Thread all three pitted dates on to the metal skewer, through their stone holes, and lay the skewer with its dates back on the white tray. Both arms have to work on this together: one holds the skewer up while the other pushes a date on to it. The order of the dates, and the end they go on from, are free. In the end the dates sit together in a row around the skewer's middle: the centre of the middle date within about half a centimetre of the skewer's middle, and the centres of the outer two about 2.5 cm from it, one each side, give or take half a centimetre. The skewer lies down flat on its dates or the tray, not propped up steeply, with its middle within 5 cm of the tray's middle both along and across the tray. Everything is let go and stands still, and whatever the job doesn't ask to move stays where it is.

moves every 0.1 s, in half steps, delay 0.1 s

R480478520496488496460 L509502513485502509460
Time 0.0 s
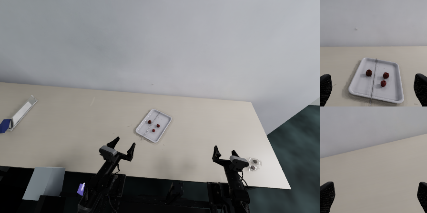C552 R587684320511522597596523484100 L451677329539509592592487462100

R459458540490476495460 L520504524468506519460
R432434568487462491460 L527504538458508524460
R414418590489456487478 L532504543456510526460
R401432603489454485491 L534516549456510528472
R393448610491456485500 L537526555454512530488
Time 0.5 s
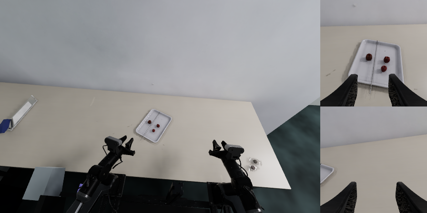C552 R576677330493533594598519501046 L455679335539536585592488463033

R385472609493458485500 L539538559454512530500
R381488607493460485500 L540548561454510530500
R376504599495462484500 L540562563454510528500
R374516593497464484500 L538572563454510528500
R371532584497466484500 L538584561454510528500
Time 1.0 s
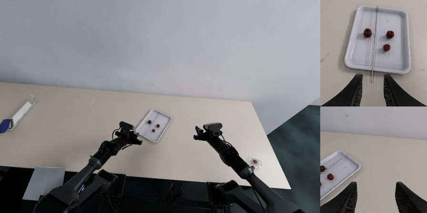C552 R553675351471545585596513526046 L462689347532570564591495459026

R370544576497468484500 L535594557456512530500
R369554564499470488500 L530594548460510528500
R370562556499472490500 L526588540466508523500
R373572545499472490500 L519572528474506518500
R375576539501474490500 L514558521479506514500
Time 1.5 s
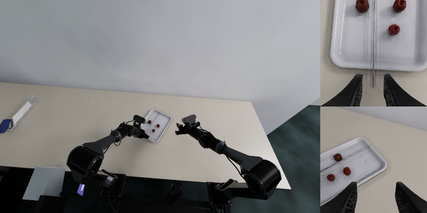C552 R528689365459554573589507545046 L467709358520590538589499455026

R380580529501474490500 L509534511489504509500
R387580520503474490500 L507514505494504505500
R409566512501480492500 L506502501
R426550509503484494500 L506500501
R454522506506490497500 L506500501
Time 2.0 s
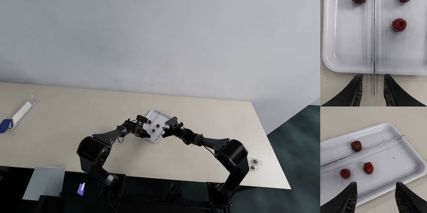C552 R508707369453560564582503558046 L468715359516594531589500454026

R474504506506494499500 L506500501
R487494507504498502500 L506498501
R491490507 L506498501
R490492505 L506498501
R492492505 L506500499
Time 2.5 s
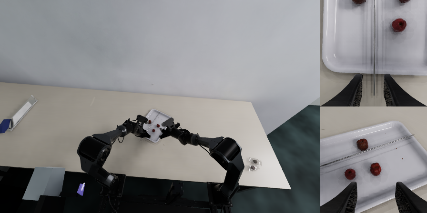C552 R504710369451561563579501561046 L468715359516594531589500453026

R492492505 L506500499
R492492503 L504500500
R492494503
R492494503
R492494503
R492494503
R492494503
R494494503
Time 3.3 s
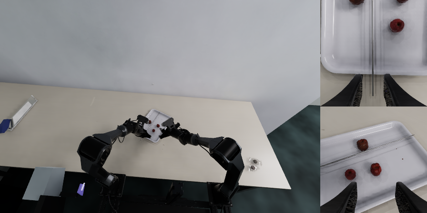C552 R504710369451561563579501561046 L469715359517594531588500453026

R494494503
R496496502
R498496502
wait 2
L507514513
L514526527
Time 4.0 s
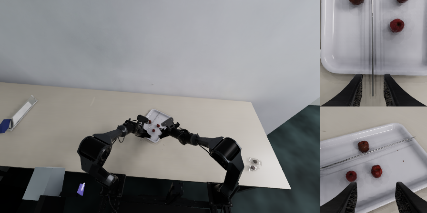C552 R503710369451560563579501561046 L469715359516594530588500453026

L512524525
L512522525
L512520525
L512522525
L512518521
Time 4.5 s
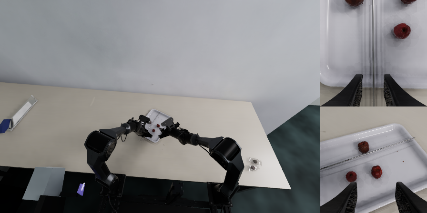C552 R503710369451560563579501561046 L470721363515595529588500453026

L512514517
L509512515
L509512515
L507512513
L509512513
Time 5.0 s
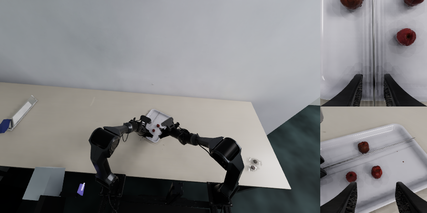C552 R503709369451560563579501561046 L471725365515595529588501452026

L507506511
L507502509504498496500
L505498508504498496500
L505496508
L505496506
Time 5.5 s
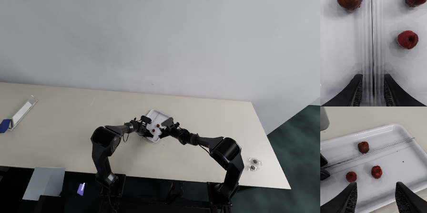C552 R503709369451560563579501561046 L472726365515595529588500452026

L503498506
L503496506
L503496506
L503498506
L503496506
L503498506
L503496506
L503496506
L503498506
L503498506504498498474
L503496506504498498474
L503498506504498498487
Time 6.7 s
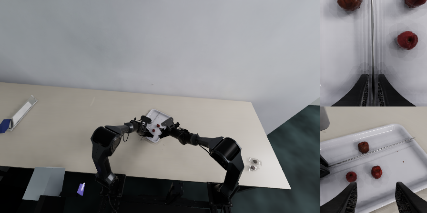C552 R503709369451560563579501561046 L472726366516594529588500452007

L503498506
L503498506
L502498504
L502470504
L502442504
L491420491499496494500
L482412478499494490500
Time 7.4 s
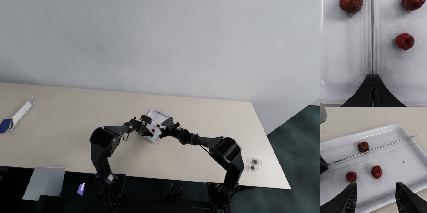C552 R503709369451560563579501561046 L472723366516594529588500452001

L479428472497496490500
R491514513 L468444459495494486500
R482526524 L459456443492492483500
R480530528 L459466441492492483500
R477536532 L458468437492490481500
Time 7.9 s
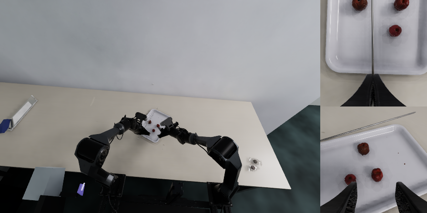C552 R501711371450560563579500562046 L468710360521594528589494454001

R473540537 L458466433492490481500
R477538534 L460468439492492483500
R481538532 L465470441492494483500
R484534527 L467474447493494485500
R486530523 L472476450493494485500
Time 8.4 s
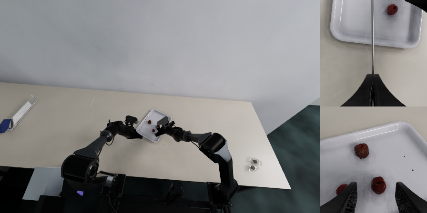C552 R496719378450560563578500562046 L459703348531592525590480460001

R490526519 L478480456495494486500
R493518515 L485486467497496490500
R497514510 L490488473497496490500
R497512508 L490490477497496492500
R499510508 L492492477497496492500
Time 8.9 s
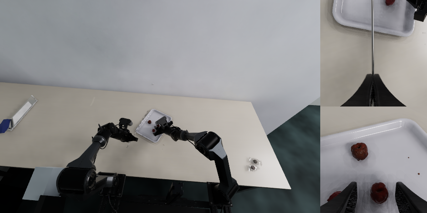C552 R494724381450560563578500562046 L455699342536590523589474463001

R499512508 L492492477497498492500
R499510508 L492492479497498492500
R499510506 L494492478497498492500
R499510506 L494492480499498492500
R500506504 L499496484499498494500
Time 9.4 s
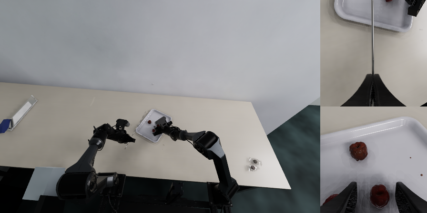C552 R493726382450560563578500562046 L452697339538590522589471465001

R502504504 L501498490
L503498494
L503498494
L503498494
L503498494
L504498496
L503498494
L504500496
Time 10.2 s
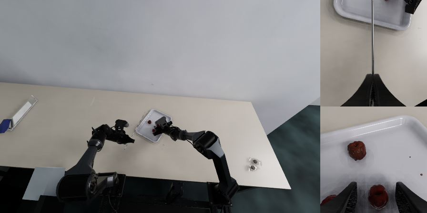C552 R493727382451560563579500562046 L452697338539589522589470465001

L502500496
L502500496
hold
L502500496
L502500496
L504500496
L504500496
L504500496
hold
R500500500500500500495
R500500500500500500495
R500500500500500500490
R498500500502500500490
R498500500502500500490
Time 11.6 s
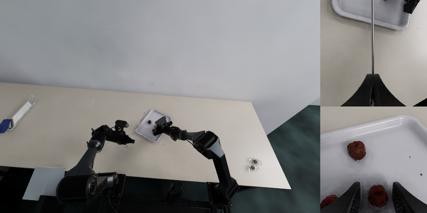C552 R493727382451560563579500562036 L452697337540589522588469465001

R500500500500500500490
R500500498500500500490
R500500498500500500490
R500500498500500500490
R500500498500500500490
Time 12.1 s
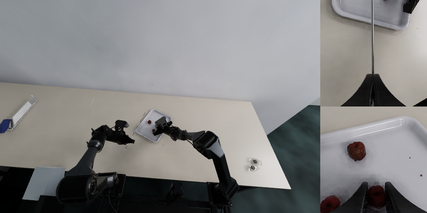C552 R493726383450559563579500562018 L452697337540589522588469465001

R500500498500502500492
R500500498500500500492
R500500498500500500495
R500500498498500500495
R498472500502498498505
